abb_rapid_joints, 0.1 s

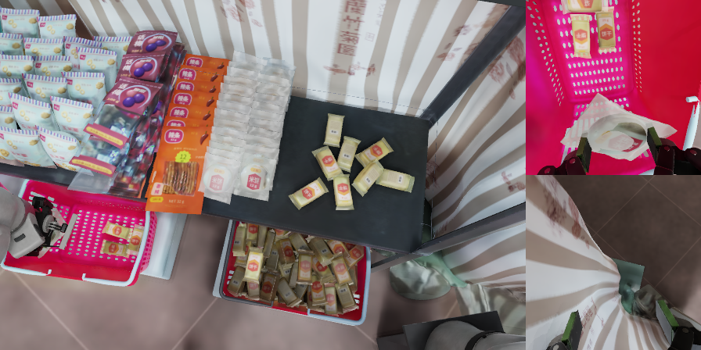R joints -8 -52 -25 -153 -8 128 -27, 346 -506 813, 46 1 -89, 4 -100 1, 88. L joints 91 61 -48 -121 89 138 85, 426 608 328, 3 10 -99, -96 27 0, 67. Camera 154 87 1320, 33 -5 -94, -15 -99 0
T_ROB_R: MoveAbsJ [-8.4,-51.8,-25.2,-152.5,-7.8,127.9,-26.6], vmax, fine, tool0;
T_ROB_R: g_MoveTo 87.5;
T_ROB_L: MoveAbsJ [90.7,61.4,-48.4,-121.4,89.3,138.1,85.1], vmax, fine, tool0;
T_ROB_L: g_MoveTo 67.0;

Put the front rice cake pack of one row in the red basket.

T_ROB_R: g_MoveTo 87.6;
T_ROB_L: MoveAbsJ [82.6,68.7,-40.9,-112.0,92.7,141.6,83.3], vmax, fine, tool0;
T_ROB_L: g_MoveTo 66.4;
